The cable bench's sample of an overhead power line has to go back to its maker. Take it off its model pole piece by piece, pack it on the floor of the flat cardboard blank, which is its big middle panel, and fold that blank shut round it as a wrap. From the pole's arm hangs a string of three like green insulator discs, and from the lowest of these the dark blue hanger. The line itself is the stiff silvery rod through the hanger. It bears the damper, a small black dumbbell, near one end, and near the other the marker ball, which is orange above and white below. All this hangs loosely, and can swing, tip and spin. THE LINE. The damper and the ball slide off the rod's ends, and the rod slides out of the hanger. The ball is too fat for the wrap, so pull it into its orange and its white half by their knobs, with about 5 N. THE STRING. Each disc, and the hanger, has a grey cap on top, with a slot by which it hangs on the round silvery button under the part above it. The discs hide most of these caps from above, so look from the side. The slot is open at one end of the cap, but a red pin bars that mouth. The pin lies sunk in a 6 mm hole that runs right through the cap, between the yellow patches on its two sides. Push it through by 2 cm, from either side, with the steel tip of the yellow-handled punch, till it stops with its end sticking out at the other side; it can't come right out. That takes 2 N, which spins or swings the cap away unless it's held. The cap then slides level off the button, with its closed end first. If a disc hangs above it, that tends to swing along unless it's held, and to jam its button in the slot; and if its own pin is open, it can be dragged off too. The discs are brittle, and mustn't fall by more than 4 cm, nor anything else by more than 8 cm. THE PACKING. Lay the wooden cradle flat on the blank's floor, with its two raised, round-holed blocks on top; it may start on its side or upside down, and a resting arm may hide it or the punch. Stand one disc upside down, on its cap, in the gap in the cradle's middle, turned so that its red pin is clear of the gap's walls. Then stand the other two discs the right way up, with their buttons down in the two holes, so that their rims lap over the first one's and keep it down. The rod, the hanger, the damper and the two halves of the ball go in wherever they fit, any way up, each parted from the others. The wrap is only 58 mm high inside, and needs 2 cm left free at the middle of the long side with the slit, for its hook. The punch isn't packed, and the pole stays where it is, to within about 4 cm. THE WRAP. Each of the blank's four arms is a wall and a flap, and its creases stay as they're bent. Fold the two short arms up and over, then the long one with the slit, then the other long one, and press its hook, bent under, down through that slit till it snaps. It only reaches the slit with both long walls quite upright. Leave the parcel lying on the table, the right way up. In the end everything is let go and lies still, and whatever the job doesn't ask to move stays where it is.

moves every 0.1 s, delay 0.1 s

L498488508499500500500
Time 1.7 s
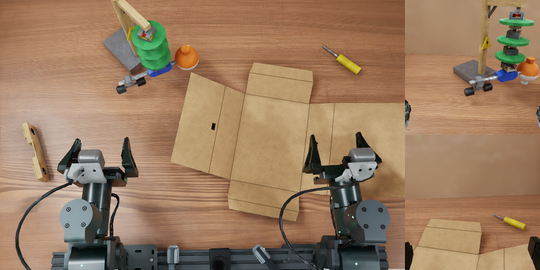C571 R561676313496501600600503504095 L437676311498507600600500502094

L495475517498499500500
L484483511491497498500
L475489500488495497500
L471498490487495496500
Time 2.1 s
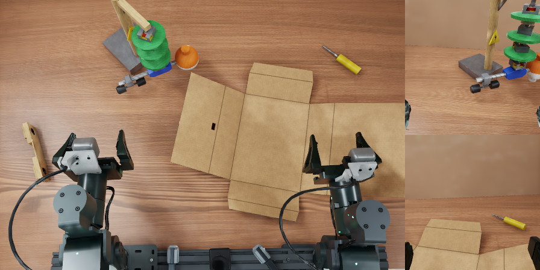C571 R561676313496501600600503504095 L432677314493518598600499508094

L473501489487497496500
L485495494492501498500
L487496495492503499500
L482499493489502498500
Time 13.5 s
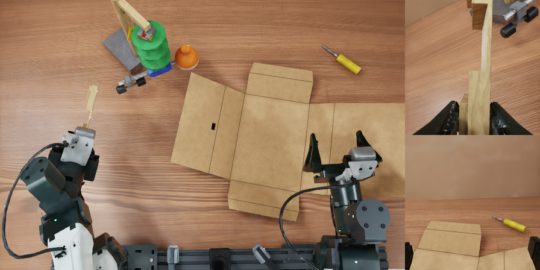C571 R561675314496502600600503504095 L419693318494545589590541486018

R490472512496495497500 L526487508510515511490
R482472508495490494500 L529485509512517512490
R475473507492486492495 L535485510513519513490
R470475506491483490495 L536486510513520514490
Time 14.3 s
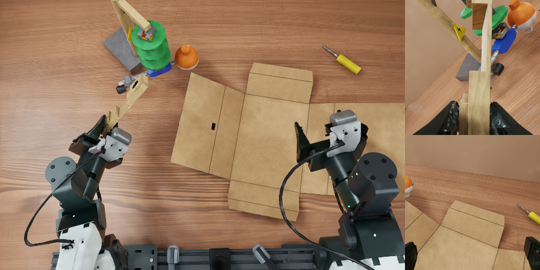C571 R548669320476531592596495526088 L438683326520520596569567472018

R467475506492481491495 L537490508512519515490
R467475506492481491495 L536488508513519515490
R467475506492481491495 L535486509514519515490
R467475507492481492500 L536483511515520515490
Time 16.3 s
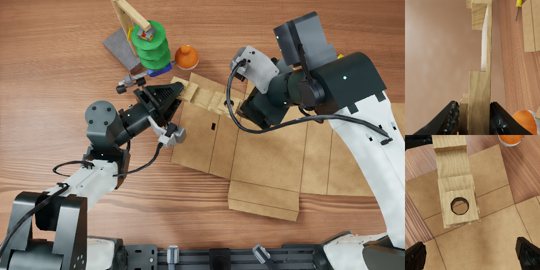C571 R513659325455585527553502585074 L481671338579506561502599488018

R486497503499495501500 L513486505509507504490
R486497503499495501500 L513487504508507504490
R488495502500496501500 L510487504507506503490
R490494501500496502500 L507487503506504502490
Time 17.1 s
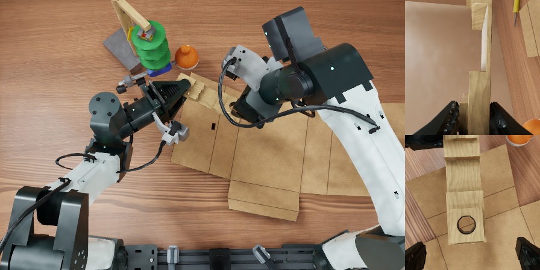C571 R510660325455587522550503587074 L485670338583507555496600494018

R493494501501498502500 L504488503504502500490
R493494501501498502500 L504488503504502500490
R493494501501498502500 L504488503504502500490
R493494501501498502500 L504488503504502500490
R493494501501498502500 L504488503504502500490
R493494501501498502500 L504488503504502500490
R494495501 L503491503504502500490
R496497500 L502495501
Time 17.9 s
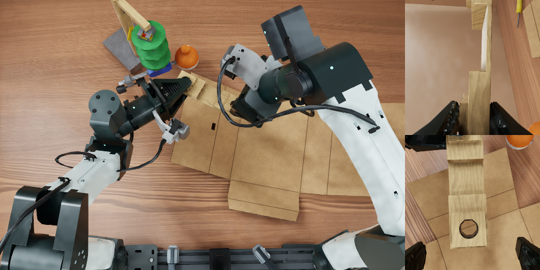C571 R509659325455586523549503587074 L485669339583506555496600496018

R498499500 L501498500
L500498500
L500498501
L500498501
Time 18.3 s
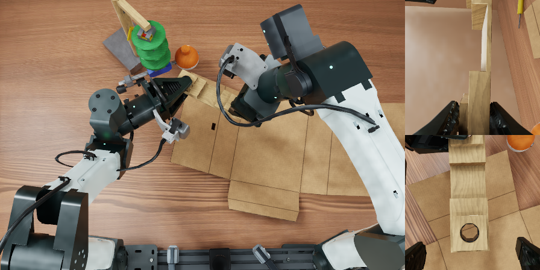C571 R508659326454586522549503587074 L486668339584505554495600497018

L500498501
L500498501
L500498501
L500498501
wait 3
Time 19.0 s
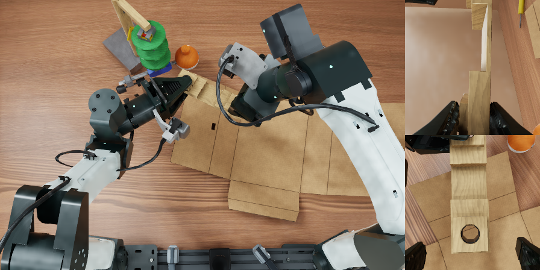C571 R508659326454586522549504587074 L486668339584505554495600498018

hold
R495507501500500501500
R491513503500500503500
R488521504500500503500
R490528500497501502500
R491526499496502501500
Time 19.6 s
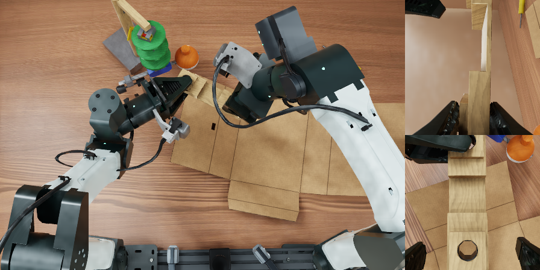C571 R505661328450583525547502588074 L486667339584505554496600498018

R492523499496502500500
R494521499496503500500
R497519499496503499500
R498519499496503499500
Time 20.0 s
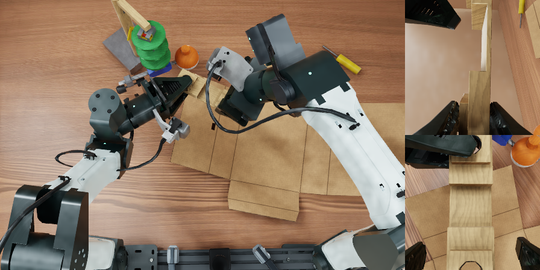C571 R502665329449582525546502589074 L486667339584505554496600498018

R498518500496503499500
R498519499496503499500
R498520500496503498500
R498520499496503498500
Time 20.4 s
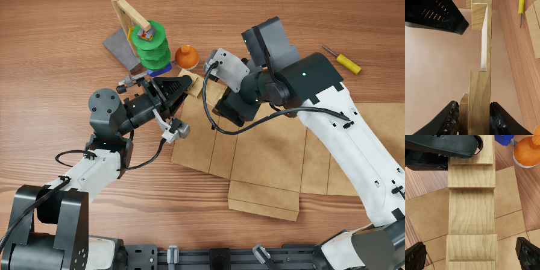C571 R500667329449582524546503589074 L486667339584505554496600498018

R499519500497503498500
R502516499497503498500
R503514499497503498500
R504513499497503498500
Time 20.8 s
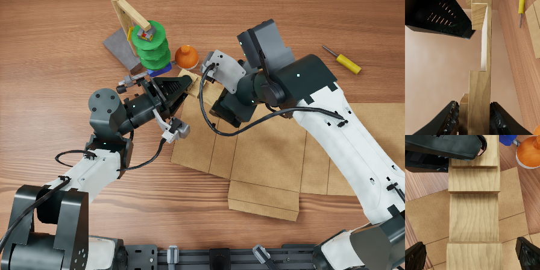C571 R498669329448582524546503589074 L486667339584505554496600498018

R504513499497503498500
R504513499497503498500
R504513499497503498500
R504513499497503498500
R504510499498503498500
R503505500
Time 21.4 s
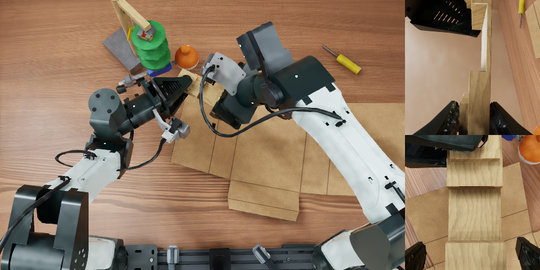C571 R499671329449583523547504588074 L486667339584505554495600498018

R502502501
hold
hold
R501500501500500500460
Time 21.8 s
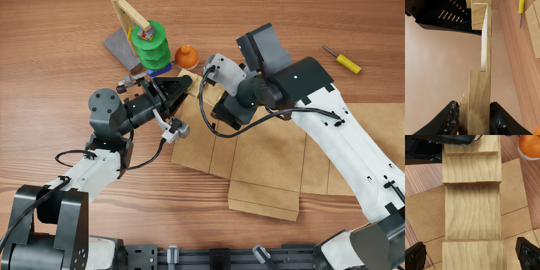C571 R499672329450584523548505588074 L486667339584505554495600498018

R501500500500500500460
R500500500500500500460
R499500499500500500460
R499500499500500500460
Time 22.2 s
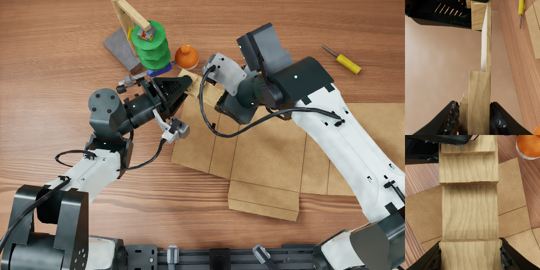C571 R500672329451584523549504587044 L486667339584505553495600498019

R500500499500500500460
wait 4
L500500501500499500530
L500500501500499500530
L500500500499499500522
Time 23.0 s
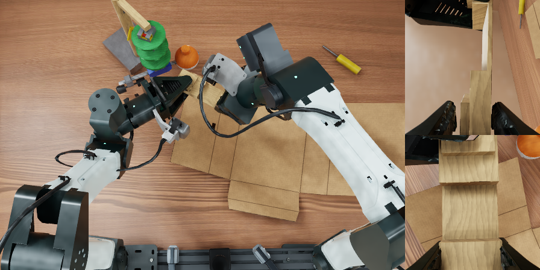C571 R500672329451584523549505587044 L486667339584505553496600499036

R499498500
R499498501
R500498501
R500498501
R500498501
R500498501
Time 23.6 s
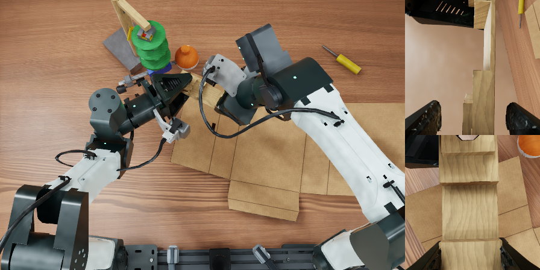C571 R500673329451584523549505587044 L486668339584505554495600498047

R500498501
R500498501 L494495495
R500498501 L488491491
R500498501 L482491487
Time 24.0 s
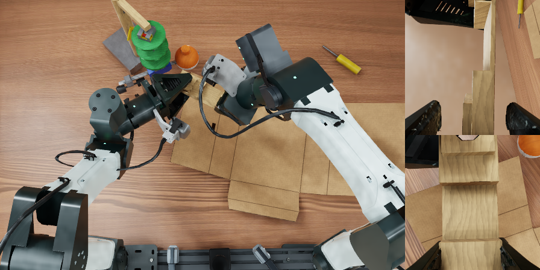C571 R500673329451584523549505587044 L486668339584506554495600497047

R500498501 L476497485
L475504481
L475505478
R510506498499508498490 L476505477499504501500
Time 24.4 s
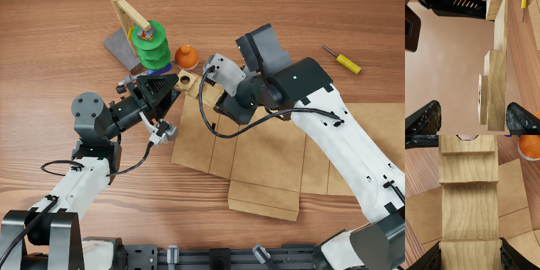C571 R499672329450584523548505587044 L478663336582504556496600499047

R519512495497516497490 L477505477499504501500
R526517491496523497490 L479513486491501499500
R529514491497526497490 L481520496483498498500
R530512492497528497490 L481523504479496497500
